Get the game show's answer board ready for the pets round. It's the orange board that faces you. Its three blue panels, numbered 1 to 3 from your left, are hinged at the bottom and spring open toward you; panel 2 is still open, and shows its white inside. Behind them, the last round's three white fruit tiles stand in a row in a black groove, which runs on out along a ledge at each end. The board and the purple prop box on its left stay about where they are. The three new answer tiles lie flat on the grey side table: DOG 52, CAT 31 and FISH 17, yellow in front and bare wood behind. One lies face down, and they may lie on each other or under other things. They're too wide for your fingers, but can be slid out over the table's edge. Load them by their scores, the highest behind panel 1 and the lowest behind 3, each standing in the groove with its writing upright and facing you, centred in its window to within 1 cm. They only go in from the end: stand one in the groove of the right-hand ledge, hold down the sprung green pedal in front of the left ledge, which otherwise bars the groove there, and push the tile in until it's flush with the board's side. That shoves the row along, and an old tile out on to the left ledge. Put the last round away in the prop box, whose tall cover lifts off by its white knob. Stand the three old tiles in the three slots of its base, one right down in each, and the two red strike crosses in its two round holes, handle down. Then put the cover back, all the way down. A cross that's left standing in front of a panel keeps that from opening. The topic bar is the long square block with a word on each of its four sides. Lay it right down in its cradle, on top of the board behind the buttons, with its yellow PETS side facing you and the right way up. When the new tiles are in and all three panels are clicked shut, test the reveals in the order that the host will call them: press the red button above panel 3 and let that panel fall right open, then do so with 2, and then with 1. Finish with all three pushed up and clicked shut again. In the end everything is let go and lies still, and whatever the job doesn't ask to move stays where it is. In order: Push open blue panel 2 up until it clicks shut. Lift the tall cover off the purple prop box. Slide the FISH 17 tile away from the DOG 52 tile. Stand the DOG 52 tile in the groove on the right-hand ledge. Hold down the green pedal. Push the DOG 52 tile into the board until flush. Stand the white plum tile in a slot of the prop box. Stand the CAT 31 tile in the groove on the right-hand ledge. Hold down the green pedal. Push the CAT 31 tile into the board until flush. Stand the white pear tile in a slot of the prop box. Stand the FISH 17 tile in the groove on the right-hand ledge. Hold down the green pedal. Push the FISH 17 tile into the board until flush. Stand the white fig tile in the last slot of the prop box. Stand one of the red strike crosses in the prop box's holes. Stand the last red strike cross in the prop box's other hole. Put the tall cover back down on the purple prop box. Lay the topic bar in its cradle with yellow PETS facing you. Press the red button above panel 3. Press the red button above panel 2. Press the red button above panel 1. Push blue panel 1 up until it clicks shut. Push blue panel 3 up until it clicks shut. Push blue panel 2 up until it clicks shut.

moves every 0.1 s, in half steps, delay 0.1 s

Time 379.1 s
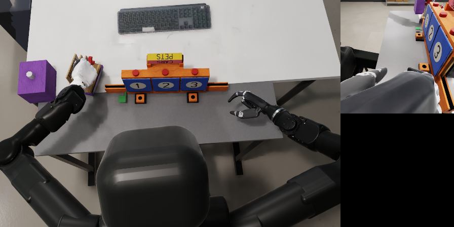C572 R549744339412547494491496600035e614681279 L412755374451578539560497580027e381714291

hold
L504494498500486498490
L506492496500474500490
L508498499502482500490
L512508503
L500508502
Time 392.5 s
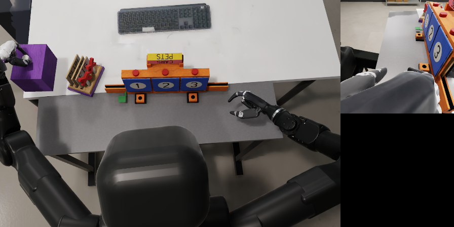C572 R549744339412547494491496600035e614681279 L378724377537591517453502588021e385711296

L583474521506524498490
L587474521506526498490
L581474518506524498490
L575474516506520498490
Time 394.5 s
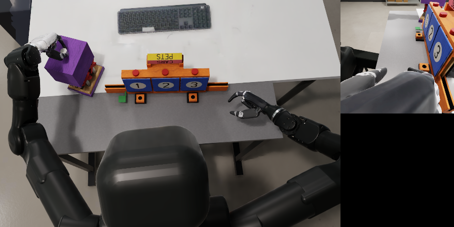C572 R549744339412547494491496600035e614681279 L406726383540591507478502597021e392711302

L510482503
L506486500
L504494500
hold
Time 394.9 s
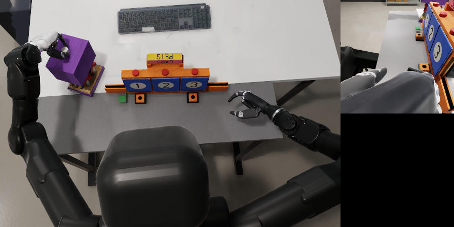C572 R549744339412547494491496600035e614681279 L407724383541591508479501598021e392711303

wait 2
L506508500502502500490
L512516503504504500490
L510538503
L506558500
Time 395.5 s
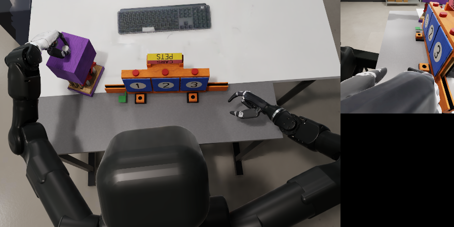C572 R549744339412547494491496600035e614681279 L408724384541591510480498598021e392712302

L504570498
L502566498
L500556498
L500536498
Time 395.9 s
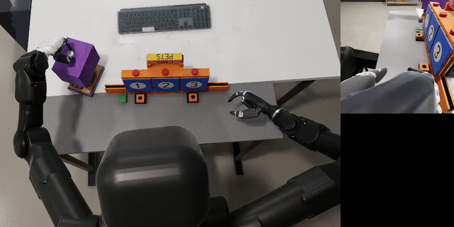C572 R549744339412547494491496600035e614681279 L409735384541591509481498598021e393717301

L500530498
L500526500
L500528500
L500528500
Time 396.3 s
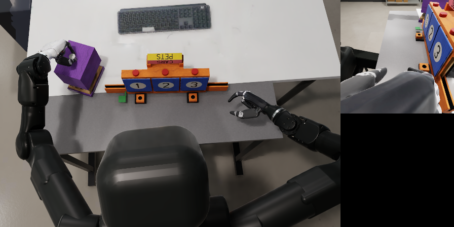C572 R549744339412547494491496600035e614681279 L409739384541591509481498598021e393720300

L500526500
L500524500
L498522500
L498520500
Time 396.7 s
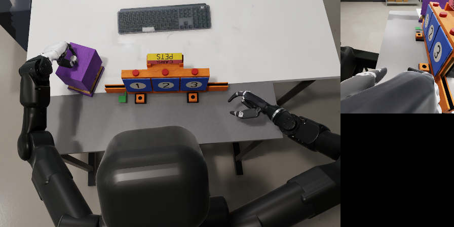C572 R549744339412547494491496600035e614681279 L409742384542590509481499598021e393721299

L500516498
L500510498
L500508500
L500506500
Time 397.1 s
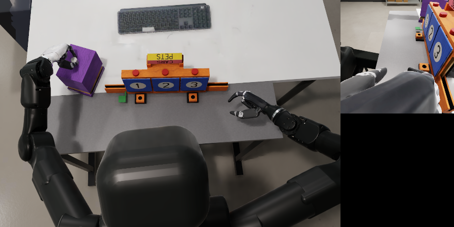C572 R549744339412547494491496600035e614681279 L409745384542590509481499598021e394722299

L500506500
L500504500
hold
hold
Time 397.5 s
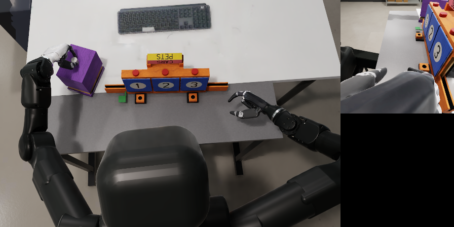C572 R549744339412547494491496600035e614681279 L409745384541591509481499598021e394723299

hold
L500508500
L498516500498500500490
L498514498
L498514498
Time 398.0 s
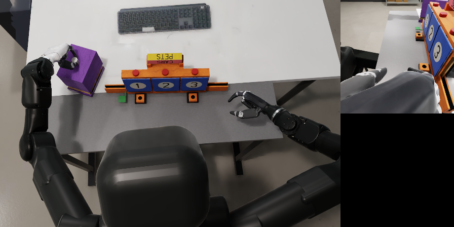C572 R549744339412547494491496600035e614681279 L408746384541591508481500598021e394723299

L500512500
L502512500
L502514498
L500516498
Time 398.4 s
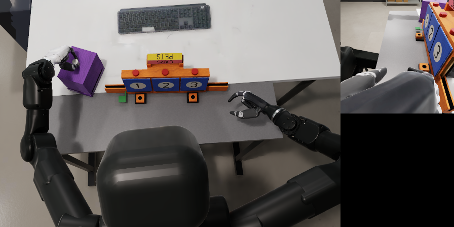C572 R549744339412547494491496600035e614681279 L408748384541591508481500598020e394724298

L500516498
L500510500
L502504500
hold
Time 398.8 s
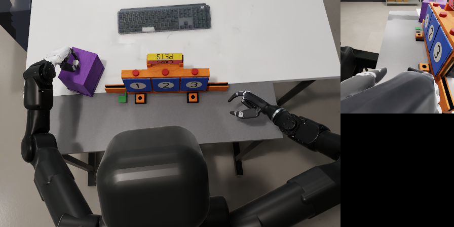C572 R549744339412547494491496600035e614681279 L408750384541591508481500598020e395725298

hold
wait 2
L500502500500500502530
L500502500500500502530
L500500500500500500520
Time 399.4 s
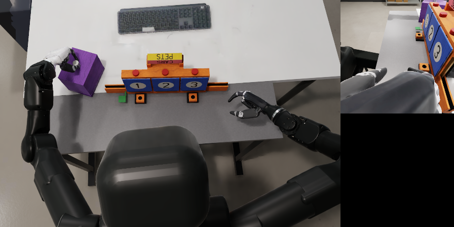C572 R549744339412547494491496600035e614681279 L408751384541591508481500598029e395725298

L500500500500500500506
hold
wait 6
R480488521500502498500 L498480498498500498500
R461478541500502496500 L494458496
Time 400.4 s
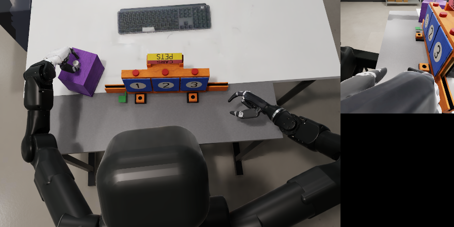C572 R550744340412548495493498600035e613681281 L408750384541591508481500598039e394724298

R446466552502500496500 L492444495498500496500
R436464553504498496507 L499452490493502489500
R436466553504500496507 L507468485487502483500
R436468553504500496505 L511478483483504481500
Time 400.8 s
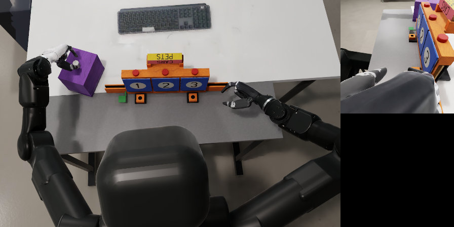C572 R540739349414551496494498600037e609680287 L410743382547588502484506598039e394720300

R438466553502500496507e466504547 L512482481484504479505
R439466555502500496507e462500547 L512482481483502481505
R442464554502500496505 L512484481485504481500
R440466551502500496506 L514486479484504479500e488476501
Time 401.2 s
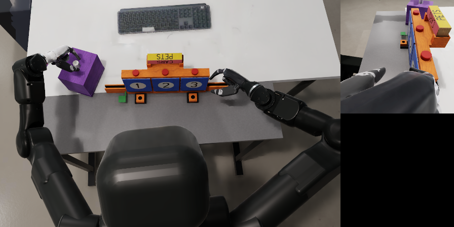C572 R531735358415553498496498600041e603680295 L412741378557582492487519597041e394718301

R440460553504500496506 L516488477484502479500e486474499
R442458552504500496505 L508490477483502485500
R442462552502500494506 L510492475481502484505
R440464551502500494505e432464547 L514492475481502480505
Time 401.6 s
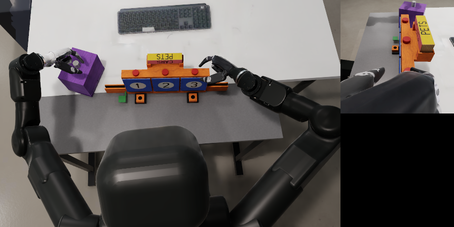C572 R521729369417556500498497600045e593677304 L416739374568571481494532594042e392714302

R438466551e428460544 L518492475483504481500
R434476551504500494500 L520492474481504480505e488482497
R432488551505500492500 L522490474482502478505e484480495
R432502545500500494500 L510496475483500485500
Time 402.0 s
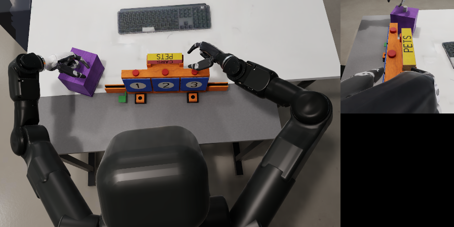C572 R511725377418558501499496600045e583673311 L421737369576558471502543590044e392713302

R456502527 L515494467479500480500
R479500508e465476511 L528494456474504474500
R492498499e476468504 L528496448470504476505
R502494504 L528496446470504478505
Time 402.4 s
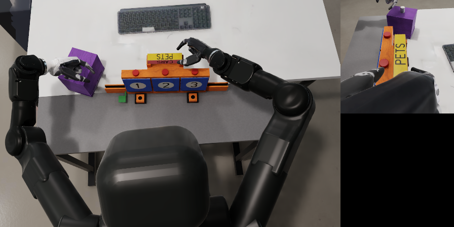C572 R504727381420559500499499600045e574672316 L427735362585537462512556582045e389710300

R498490506 L535494443472504478506
R498494504 L537498439470504480505
Re486480501 L509508457478502496500
Re484478501 L513496461484502497505
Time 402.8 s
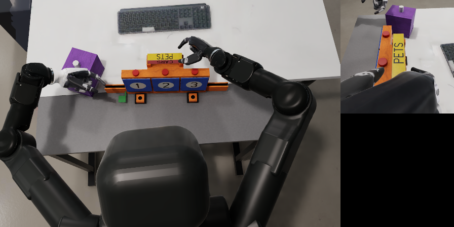C572 R505726382419559501499498600045e573670316 L434735353587517454524567571048e384706296

L530486454483502489505
R500494502 L530490446481506490500
L512496469488504497500
L512496477492502499500
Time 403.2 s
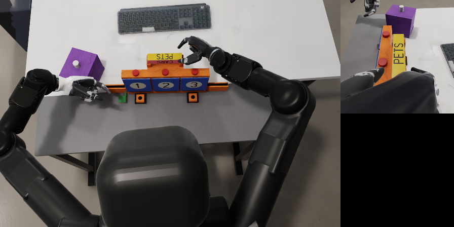C572 R504725382420560501498497600045e571668316 L440733344587505450531573561050e380700294

L518492477492500497500e492472495
Re488486501 L516492471492502497500
Re486484501 L512492477494502500500
L509490483494502498500
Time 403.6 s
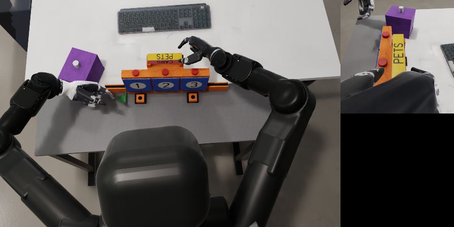C572 R505726382419559501499497600045e571667316 L443732340587501450532575558050e379697293

L507494487
L507494489496500498500
L507494489e500470502
L507494487496500498500e502466504
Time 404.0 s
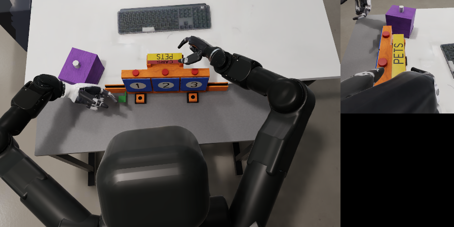C572 R505725382420560501499497600046e570666316 L445732338586498449534576555050e379695293

L503494488
L500494496
L498494500
L498494502
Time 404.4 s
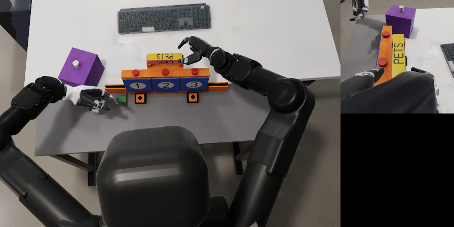C572 R505726382420560501499497600046e569666316 L446732336586498449535577554050e379692293

L498496502
L498496500
hold
hold
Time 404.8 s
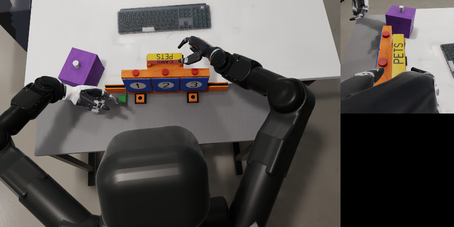C572 R505725382420560501499497600046e569666316 L446731336586497449535577554050e379692293

hold
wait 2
R492514499
R486524499
R486524497
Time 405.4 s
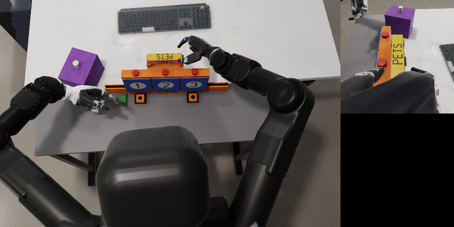C572 R503726382420559501499496600046e569666316 L446731336586497449535576554050e379691293

R490526495
R492524497
R492524497
R494522498
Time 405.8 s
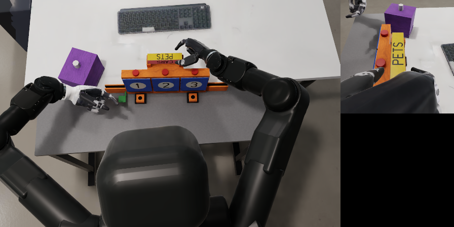C572 R501730382420560501499496600046e567668318 L446731336586497449535576554050e379691293

R496520498
R498520498
R498522498
R498518498
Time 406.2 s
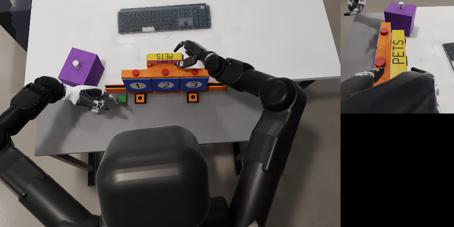C572 R501732382419559501499497600046e566670318 L446731336586497449535576554050e379691293

R500512498500500498460
R500508498500500498460
R500506498500498500472
R500506496500498500477
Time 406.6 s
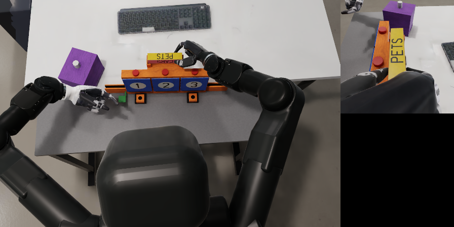C572 R501733382420559502500496600028e566671319 L446731336586497449535576554050e379691293

R502506496498500500477
R502506496498500498477
R500504498
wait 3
R502486498 L527500512498500500500
R502468498 L556498525
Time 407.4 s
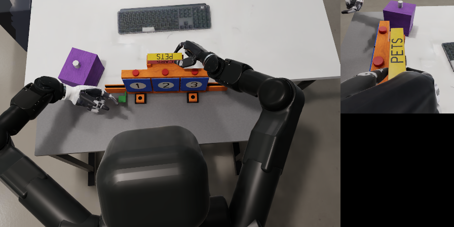C572 R501733382420560502499496600028e566670318 L447731337587497450534576555050e380691295

R500460498 L570498528
R498456480504486494490 L557500519e539486541
R503458466511474487490 L541500515e534478533
R507462460513470483490 L531502514
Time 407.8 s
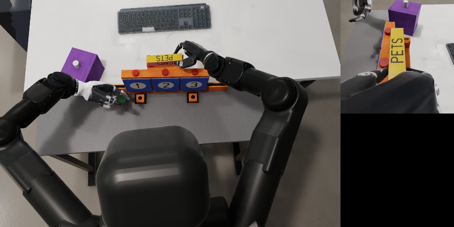C572 R501730379423564497492496600028e567667317 L457731340586495449535577554050e385691300

R511468461513470483490 L531498514
R507474458513470483490 L533498513
R507476458514470481490 L533500513e532480527
R507478456514470481490 L533502513500502502505e534476527
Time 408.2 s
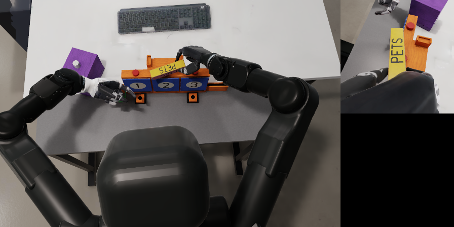C572 R503728370435575487471491595028e569660314 L462730343586496449535576554050e389689303

R505480456513470483490 L531502512502504504505
R505482456513470483490 L533498513
R505482456513468483490 L533500513
R506480454511468483490 L533500513e536480523
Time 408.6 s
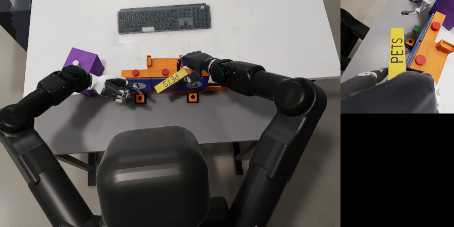C572 R505727359452586480447490584028e570654311 L468730345586497449535576554052e395686308

R507480456512470481490 L533500513e538476525
R505482456514470481490e512474481 L533502511
R504480454513468483490e514478479 L533500513
R503482460509474487490 L550500496
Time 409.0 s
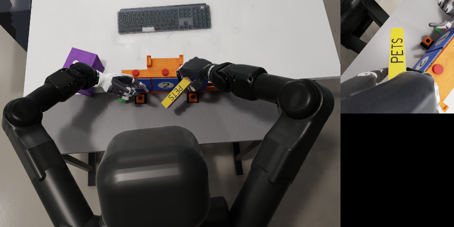C572 R508727349470593478429493570028e571649308 L474730348586497449535577554052e400683311

R503482468509478489490 L568500481e537478517
R502484474509482489490 L573498468e539472517
R501488482507488492490 L552500476
R501488486504488494490 L542498481
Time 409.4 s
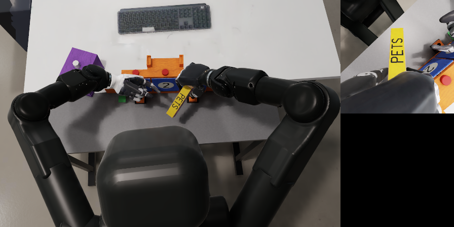C572 R508725344480596480420496561028e572646305 L485730345586497449535577554052e405681314

R501490486504488494490e509496493 L539500485
R499490486504490496490e511498493 L540500481
R497490488504492498490 L535498485e529482510
R501494492504494496490 L527498488e527480510
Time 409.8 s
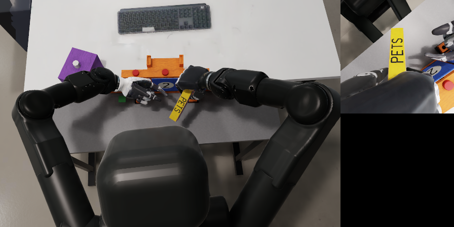C572 R509725341485597481417498556028e572645304 L490730343586497450534577554052e408680315

R500494494502494496490 L523500488
R498492494 L519500489
R496492494502496498490 L519500491
R498492494504494498490 L519500491
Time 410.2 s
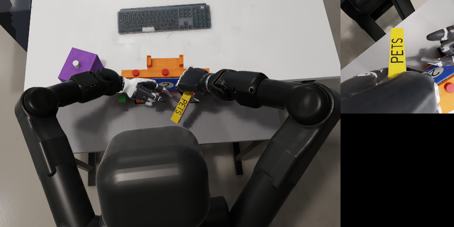C572 R510725340488597481415500553028e572644304 L493730342586497449534577554052e411678316

R498492494504494498490 L521500492
R498492498 L515500493e520488506
R498492500 L508500495e516488503
R498492502 L504500494
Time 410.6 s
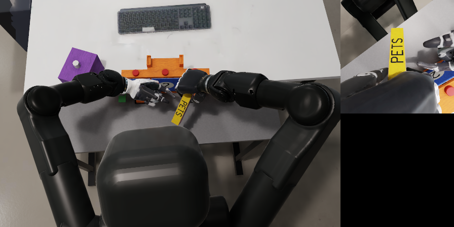C572 R510725339489598482414500551028e572644304 L496730341586497450534576555052e413677317

R498492502 L504500494
R498492502 L504500496
R498494502 L504500496
L504500496
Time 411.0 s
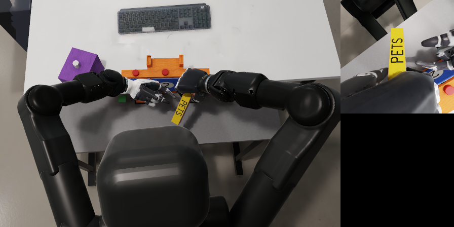C572 R509724339489598482414500551028e572643303 L496730341586497449535577554052e414676317

hold
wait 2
L513500493
L525500486500498500500
L521500488
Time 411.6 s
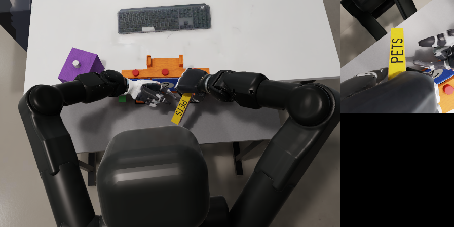C572 R509724339489598483414500551028e572643303 L497730340586497449534577554052e415676317

L521498488
L521498490502498500500
L523496488
L515496491
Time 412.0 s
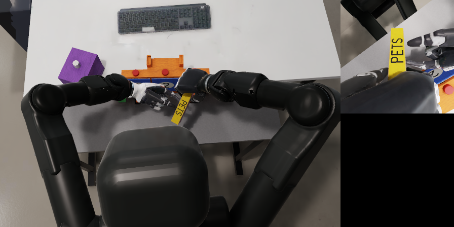C572 R509724339489598483414500551028e572643303 L501731337587498450533577554052e416676318

L512498495
L514498495
L517498491502498500500
L517498491
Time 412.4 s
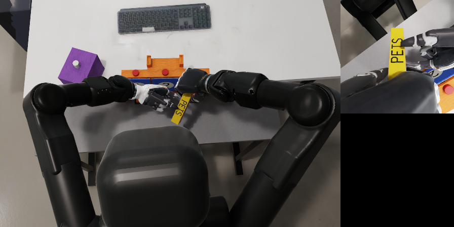C572 R509724339489598483414500551028e572643303 L503731336587498450533577555052e417676318

L515496491
L510496495500500500460
L506498498500500500460
L502498500500498500467
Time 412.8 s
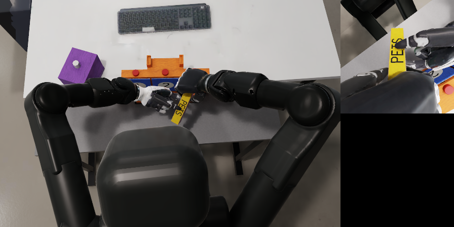C572 R509724339489598483414500551028e572643303 L505731335587498450533577555026e418675318

L502498500500498500479
L502498502502500500479
L502498502502500500479
hold
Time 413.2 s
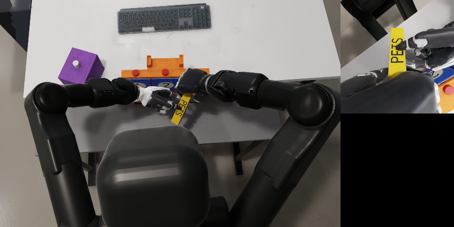C572 R509724339489598483414500551028e572643303 L506731335587499451532577555026e418675318

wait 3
R500500500500500500533
R500502500500500500533
R500502500500500500523
R500500500500500500506
L498504498
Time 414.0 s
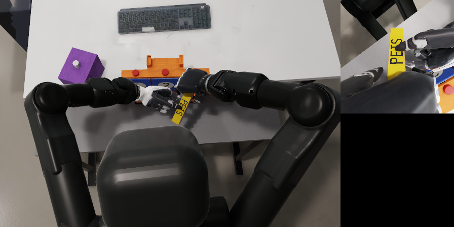C572 R509724339489598483414500551049e572643303 L506730335587499451533577555026e418675318

L498504500
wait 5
R504472506 L496512498500498498490
R505442512 L494524496500496494490
R503448514 L494520498500496496490
R513458513497510512500 L486504501503486488490
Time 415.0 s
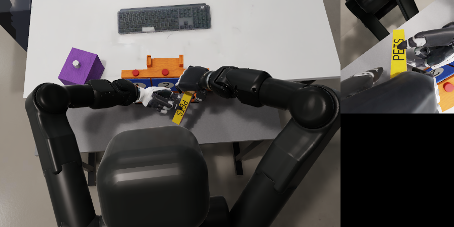C572 R510718340490598482414500551049e574641301 L506733334587497451534576556026e416678318

R526466506488518521500 L479486508508476477490
R535474511486524525500 L471476510510472471490
R537486509484526525500 L469480508508472471490
R534496505482524527500e557538486 L471478510508472471490e428576468
